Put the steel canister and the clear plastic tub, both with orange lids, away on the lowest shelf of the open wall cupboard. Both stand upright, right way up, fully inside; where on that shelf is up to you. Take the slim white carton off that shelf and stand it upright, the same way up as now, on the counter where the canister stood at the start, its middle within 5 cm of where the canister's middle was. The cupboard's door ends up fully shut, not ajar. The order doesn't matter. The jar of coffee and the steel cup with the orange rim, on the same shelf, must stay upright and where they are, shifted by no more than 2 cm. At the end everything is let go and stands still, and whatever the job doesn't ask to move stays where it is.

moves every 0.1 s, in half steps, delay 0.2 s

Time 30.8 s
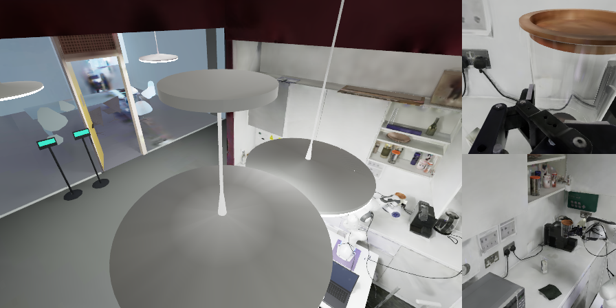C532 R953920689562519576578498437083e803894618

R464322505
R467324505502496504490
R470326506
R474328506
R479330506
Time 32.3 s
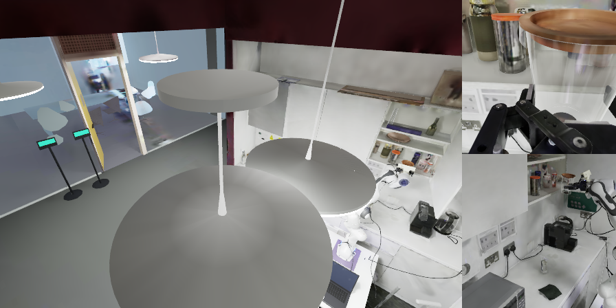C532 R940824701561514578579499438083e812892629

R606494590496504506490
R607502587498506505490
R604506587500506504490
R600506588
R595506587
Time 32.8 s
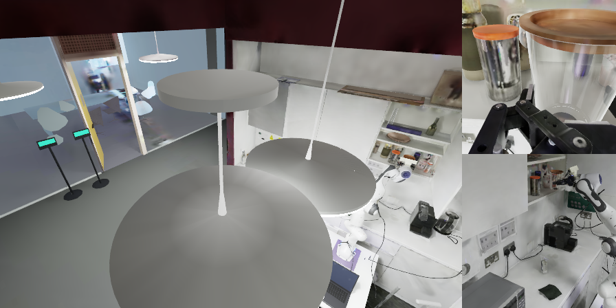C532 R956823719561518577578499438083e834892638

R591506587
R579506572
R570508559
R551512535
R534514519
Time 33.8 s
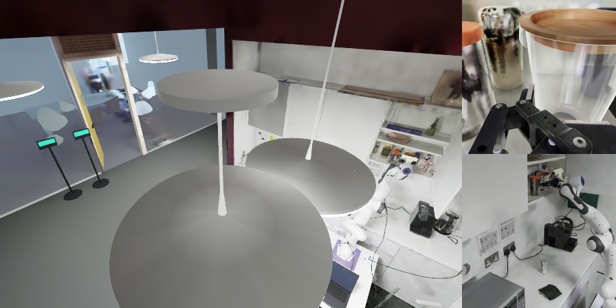C532 R974829739562516577578500437083e858901650

R497510490
R496510491
R496510491
R496510491
R496510491
R496510491
R497508490
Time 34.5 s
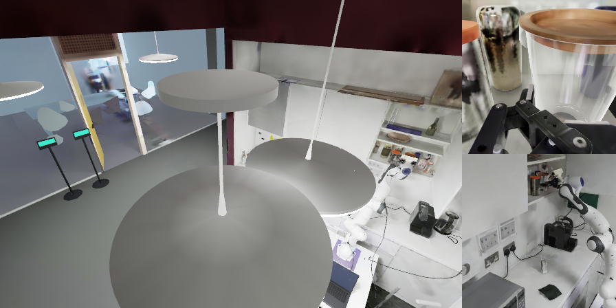C532 R974830739562516577578500437083e858901650

R499506489
R502506490
R503504492
R503504492
R505504493
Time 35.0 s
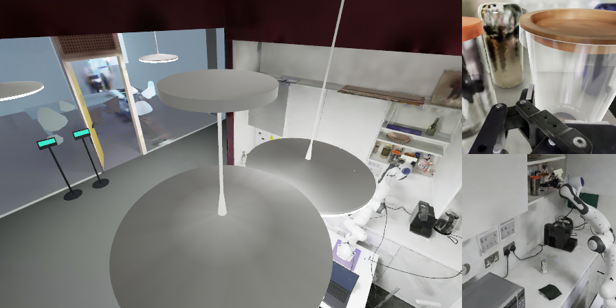C532 R973830739562517577578500437083e856900649

R505504493
R505504493500500500514
R505504493500500500505
R505504493498500501505
R504504494
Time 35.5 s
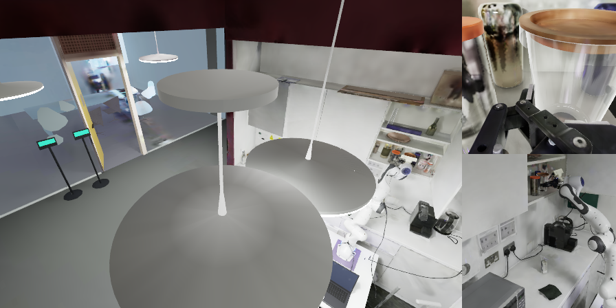C532 R973830739562517576578500437086e856900649

R495504485
R487504475
R476504461
R466506450
R447510430499500498500
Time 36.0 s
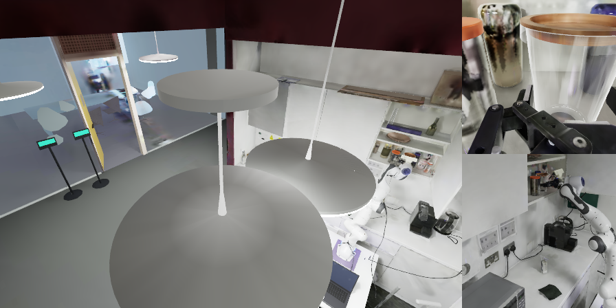C532 R972830737562517577578501437088e852898647

R433516415501500497500
R411524390503502496500
R396532369
R385540352503502496500
R381546343506502495500
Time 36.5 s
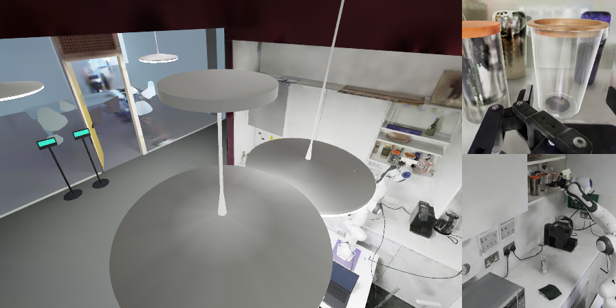C532 R962828723562512578578500438088e834893638

R390560338514496493460
R401572339520490490460
R422586349529484486460
R438592359534478483460
R451596366538472478460
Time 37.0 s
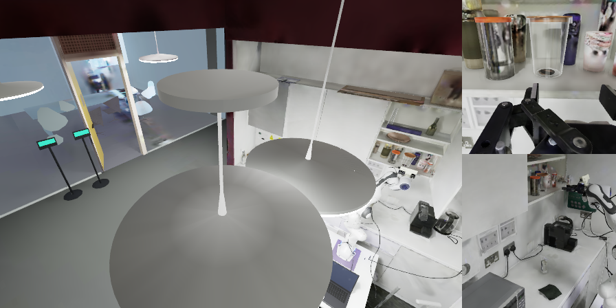C532 R945834692561499579579502439065e807893623

R457594369542468477460e455548366
R458586367545466473460e471550367
R457578365548464471464
R457570365549464469473
R459564361551466468483
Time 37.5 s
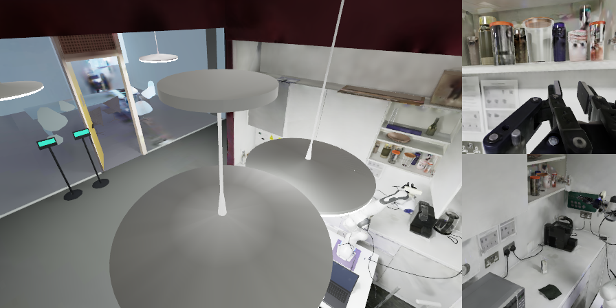C532 R941853663548471583588507452017e796900603

R478554359551470468493
R499546355551472468500
R539530359546478470500
R574516367538484474500
R612496384528490479500
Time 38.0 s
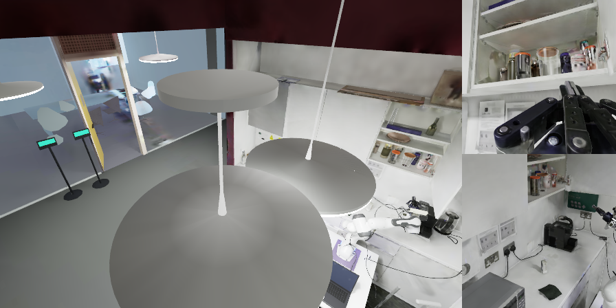C532 R938869634526438574596506471000e802907586

R638480397518496482500
R647462413509498482500e679514477
R644452425504500482500e673526483
R615428440503500483500
R586408448501500484500
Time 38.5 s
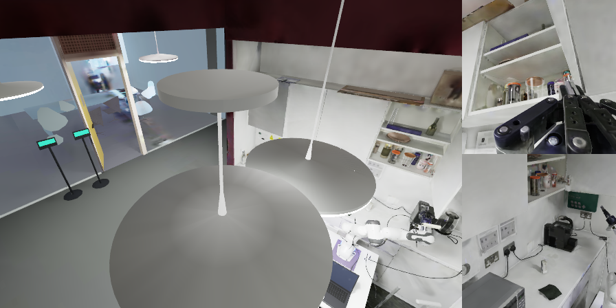C532 R960874612521423560597507475000e825912575

R545378464500498487500
R519356475496500488500
R500346491494500492500
R488344504492500493500
R487366513491502496500e505472531
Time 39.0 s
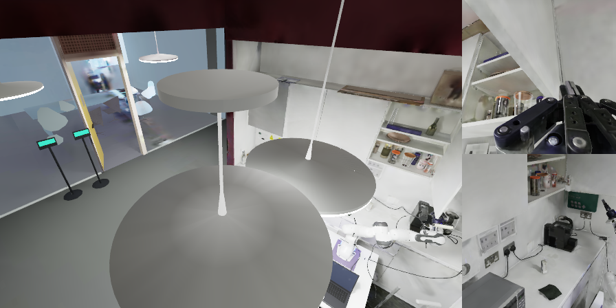C532 R971861606517419557597503476000e839915574

R488388520489502496500e505474531
R491418518491502496500
R492442511491502496500
R493456508492502497500
R495460507492502497500
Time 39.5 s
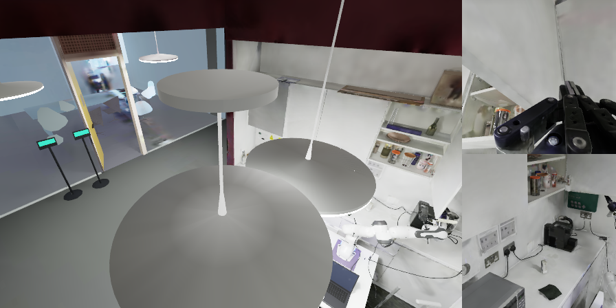C532 R969848607516419557597502476000e839914576

R493458508492502497500
R493458508491502496500
R493458508491500496500
R493458508491500496500
R482454513491502496500
R471452522491502496500
R461448529491502496500
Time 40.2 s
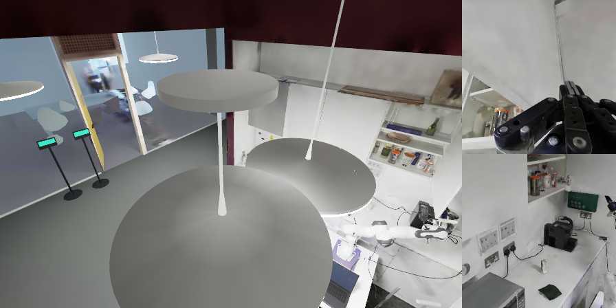C532 R970848607516419557597503476000e839913576

R455452536492502497500
R454458539490502498500
R455462540490504498500
R453468544488506499500
R452472547488506499500
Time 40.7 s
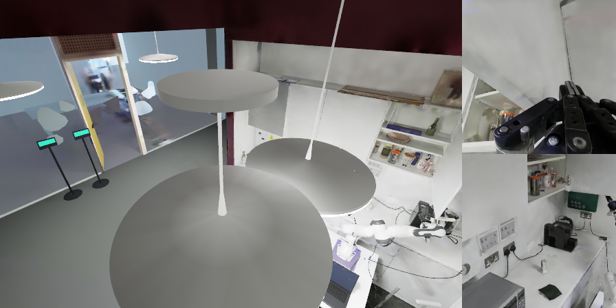C532 R963843610515419557597502478000e833912576

R440476559486506498500
R426474571485506496500
R415474585485508496500e417480522
R408474598485508496500e410486521
R400476613487508496500
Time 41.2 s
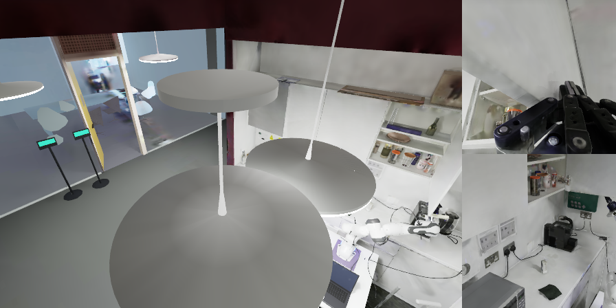C532 R953843618518422560597504476000e822909578

R392478624488506495500
R395484633488506495500
R398488641488506495500
R410488646487506496500
R420488648488506495500
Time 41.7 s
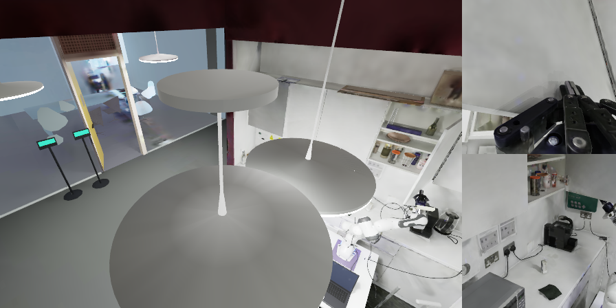C532 R937841640521427565596504473000e807908582

R435484647488506495500
R449480649489506496500
R467474649489506496500
R481468649489508496500
R500464652487508497500
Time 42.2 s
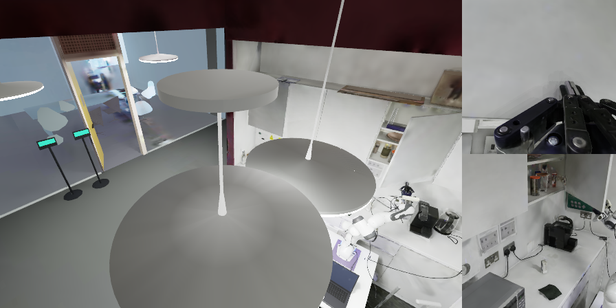C532 R924841669523432569596503471000e801907585

R516460656488508499500
R532452656490506498500
R543446657490506498500
R553446650492506497500
R558446643492506497500
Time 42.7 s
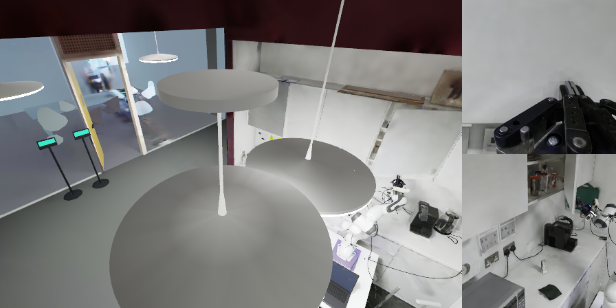C532 R923840695527437573595503468000e804901594

R562448628492506497500
R561448617494506496500
R559450600496504496500
R555452591496504496500
R550456578496504496500
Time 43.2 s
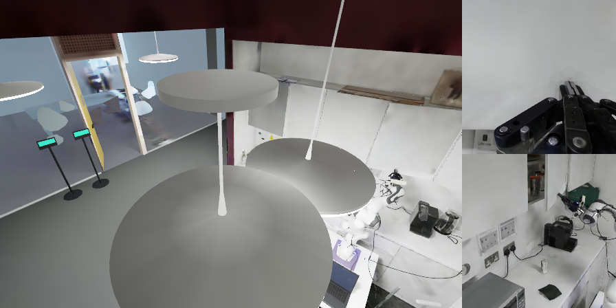C532 R931838715529442576594503466000e814894607

R544458570497504495500
R539458559
R533460553
R531462549
R528464546
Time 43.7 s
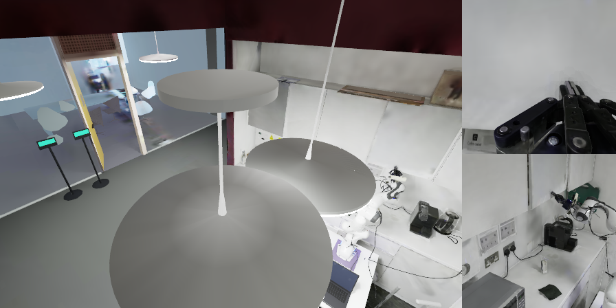C532 R937837725530444577593501464000e820892616

R527464545
R526464543
R521464537
R515466530
R511466526
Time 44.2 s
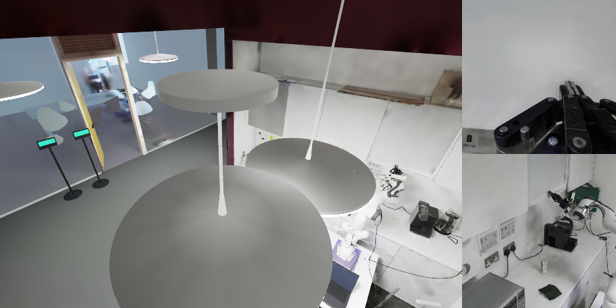C532 R941837729531444577593501464000e823891620

R510468524
R510468524
R510468524
R510470524
R510470524
R510470524
R510470524
R492472502
R474476479
R445496445501500497540
R418514412501500497540
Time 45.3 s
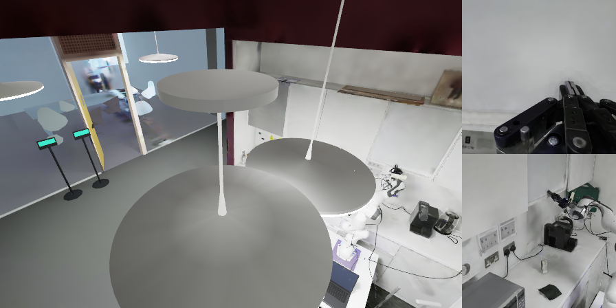C532 R941836730531444577593501464000e822891619

R400534389500500496540
R387546382499498494540
R395546398500498491540
R408540414500498491540
R431526443500498491540
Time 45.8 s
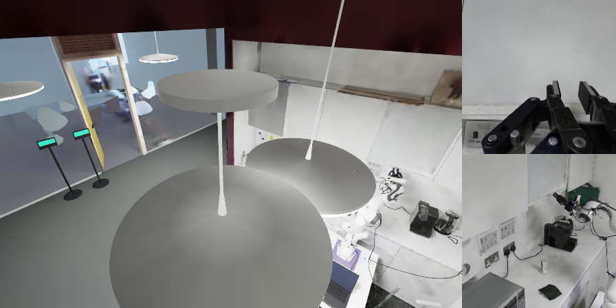C532 R932842716532444576593504463039e815894608

R449512465498498492539
R463500480498498492530
R473492487497498490521
R477488489497498490512
R477486489497500490500
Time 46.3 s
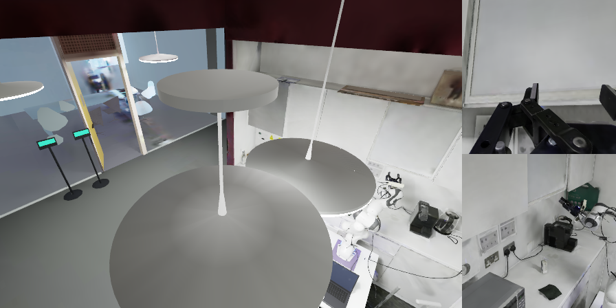C532 R926846710532444576593504463085e809898599

R476486488500500491500
R478486487500498491500
R478484487500498491500
R478484487500498491500
R478484487500498491500
R478484487500498491500
R478484487500498491500
R479484488500498491500
R484490490
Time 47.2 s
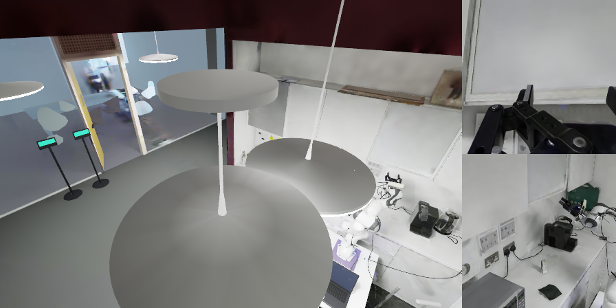C532 R925846710531444576593502463088e809898599

R488496495
R493500499
R496500502
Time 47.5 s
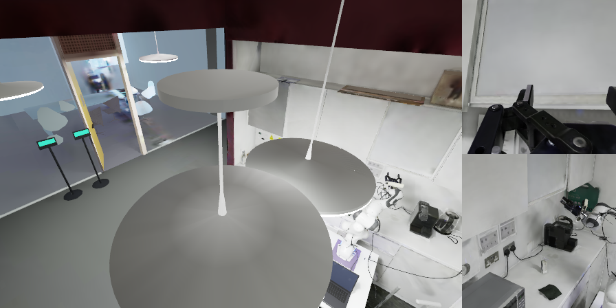C532 R924845709530443576593500464088e808898598

done
